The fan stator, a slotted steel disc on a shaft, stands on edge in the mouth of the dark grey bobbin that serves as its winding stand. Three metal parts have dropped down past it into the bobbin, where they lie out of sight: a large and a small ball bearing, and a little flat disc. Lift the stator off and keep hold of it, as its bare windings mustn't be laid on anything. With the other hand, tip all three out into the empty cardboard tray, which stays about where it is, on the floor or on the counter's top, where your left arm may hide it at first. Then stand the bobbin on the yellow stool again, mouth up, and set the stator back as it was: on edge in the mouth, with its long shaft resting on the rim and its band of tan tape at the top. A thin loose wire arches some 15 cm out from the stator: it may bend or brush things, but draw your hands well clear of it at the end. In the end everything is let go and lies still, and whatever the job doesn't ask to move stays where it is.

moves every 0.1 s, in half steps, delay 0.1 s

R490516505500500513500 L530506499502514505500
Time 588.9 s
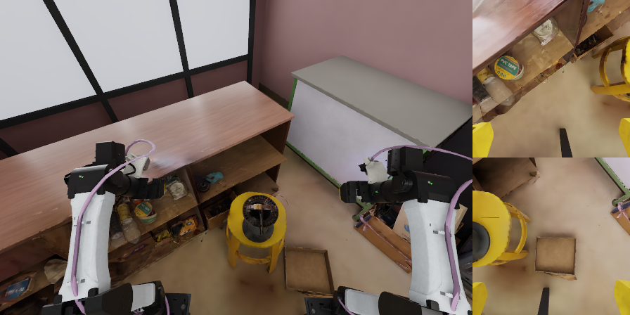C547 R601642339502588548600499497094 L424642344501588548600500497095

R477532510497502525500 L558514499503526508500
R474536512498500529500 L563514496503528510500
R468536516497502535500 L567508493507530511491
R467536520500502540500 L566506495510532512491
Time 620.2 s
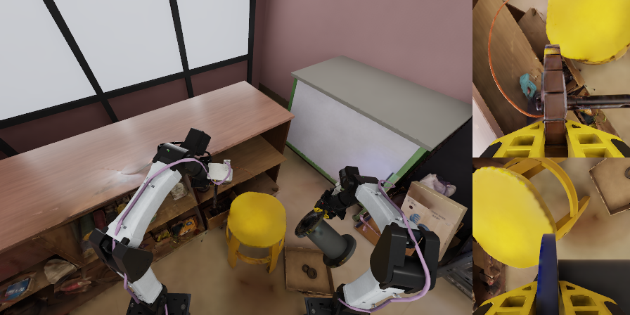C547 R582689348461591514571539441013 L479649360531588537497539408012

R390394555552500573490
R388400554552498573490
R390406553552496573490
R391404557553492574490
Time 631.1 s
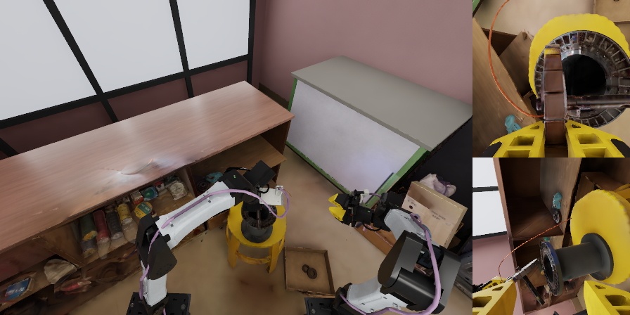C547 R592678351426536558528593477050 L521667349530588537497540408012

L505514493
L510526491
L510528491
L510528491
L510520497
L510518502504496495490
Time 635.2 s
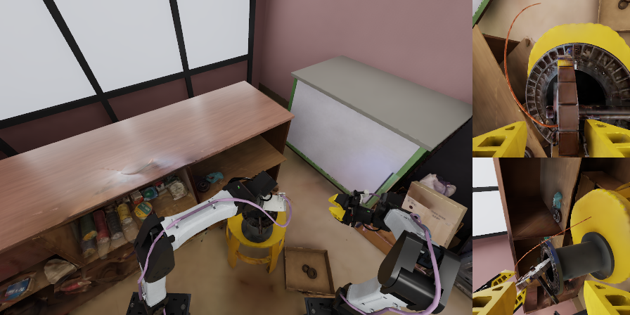C547 R592678351426535557527593477050 L525675348533586539499542409043

L473470475495500507500
L470442472
L457414473500492496500
L447388476502484490500
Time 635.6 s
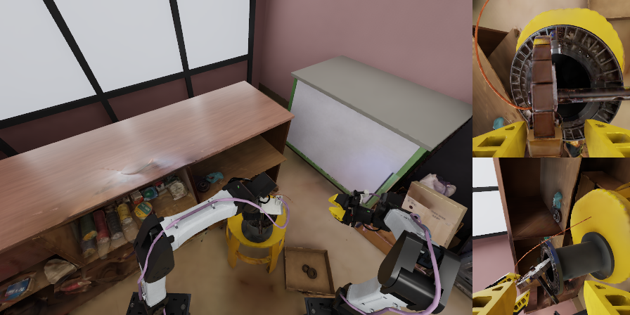C547 R592678351426535557527593477050 L520675344528589536497538408043

L430378482502470484500
L416384490500460483500
L403398497497452484500
L394406503495448485500
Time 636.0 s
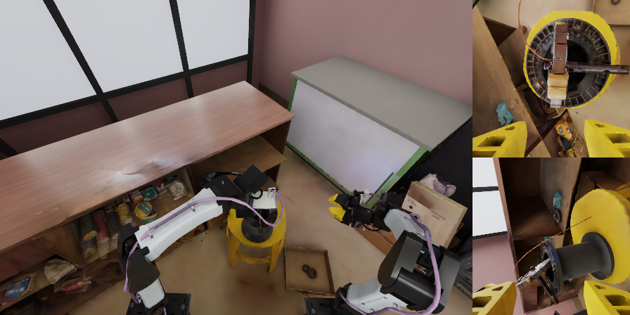C547 R592678351426535557527593477050 L511659342529587540513538408043

L395408501494448483500
L394406496494448483500
L424430493496462488500
L455454489498476493500
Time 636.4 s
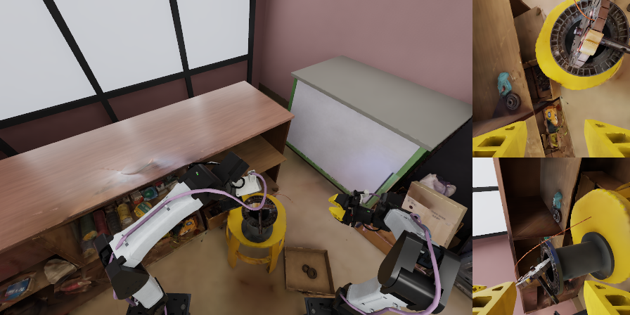C547 R592678351426535557527593477050 L497646344525586545538534414043

L478480490499488497500
L488488493499494497500
L491486496
L493484497
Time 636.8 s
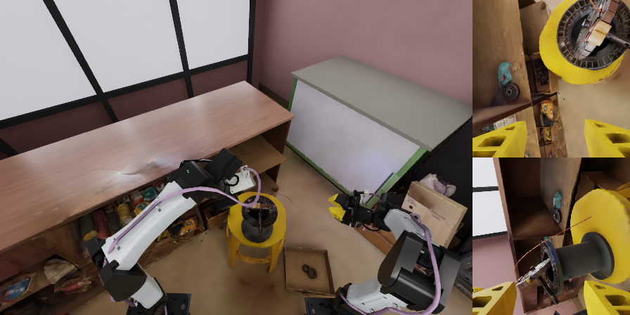C547 R592678351426535557527593477050 L495646343524586544541533415043

L494484498
L494484498
L496484499
L498488499
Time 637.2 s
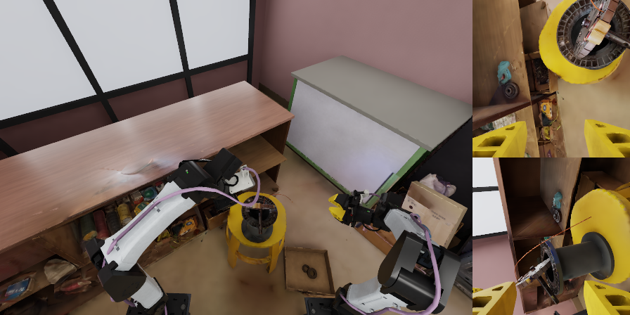C547 R592678351426535557527593477050 L494644342524586545542532415043

L499494502
hold
L499504502
L499504502
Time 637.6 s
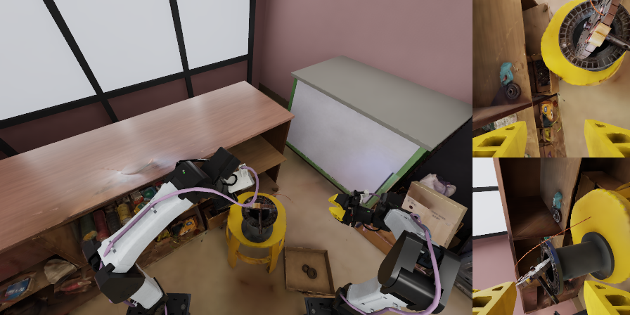C547 R592678351426535557527593477050 L494643342525585546542533416043

L500504500
L502504501
L502504501
L502504501
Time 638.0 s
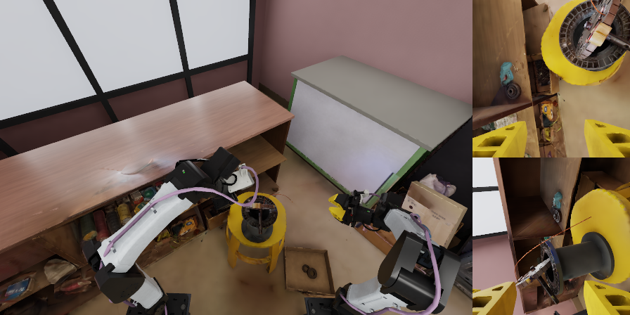C547 R592678351426535557527593477050 L494643342525585546542533416043

hold
hold
hold
hold
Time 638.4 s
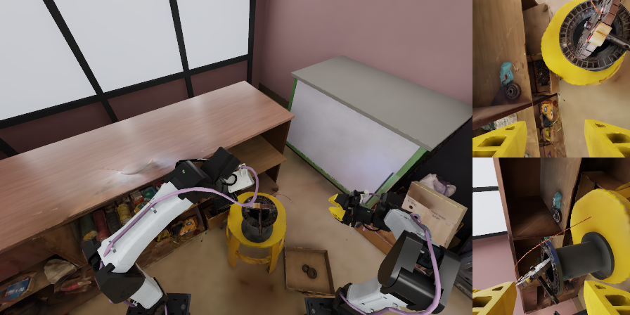C547 R592678351426535557527593477050 L494643342525585546542533416043

hold
hold
hold
hold
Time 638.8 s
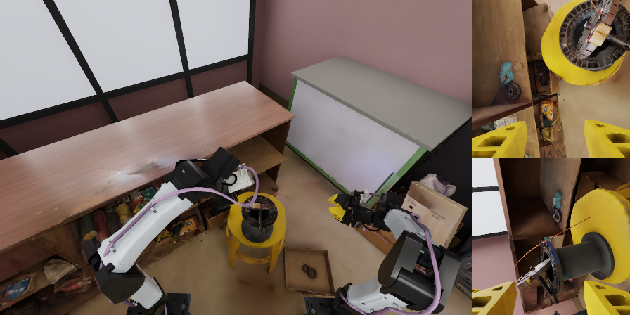C547 R592678351426535557527593477050 L494643342525585546542533416043

done
